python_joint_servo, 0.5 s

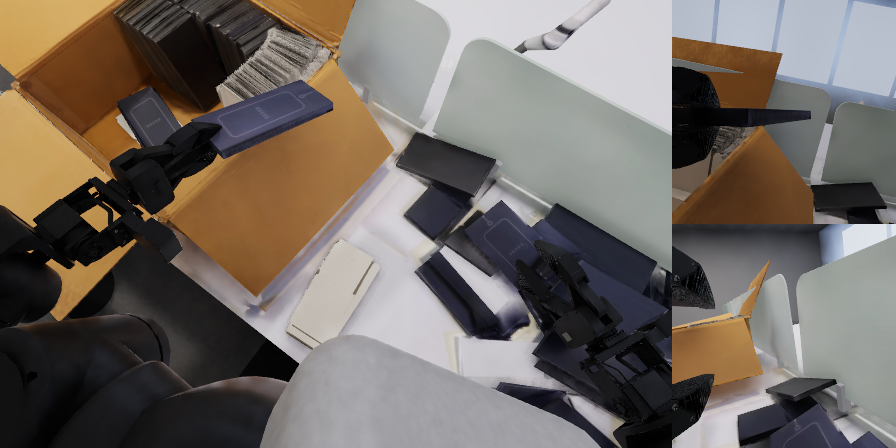R joints -20 -52 36 -90 -141 39 2, 476 -100 231, 45 87 -20, -21 -11 -97, 65. L joints 71 19 52 -139 -25 -15 -7, 303 430 341, 97 -7 -24, -25 -19 -95, 11. Camera 132 63 900, 27 20 -94, 59 -81 0
right.servo_j([-0.347, -0.913, 0.626, -1.563, -2.459, 0.686, 0.030])
right.gripper.move(0.065)
left.servo_j([1.245, 0.331, 0.910, -2.431, -0.432, -0.266, -0.121])
left.gripper.move(0.011)

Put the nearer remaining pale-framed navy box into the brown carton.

right.servo_j([-0.033, -0.921, 0.555, -2.009, -2.411, -0.025, -0.214])
right.gripper.move(0.066)
left.servo_j([1.306, 0.214, 1.049, -2.544, -0.270, 0.157, -0.202])
left.gripper.move(0.006)
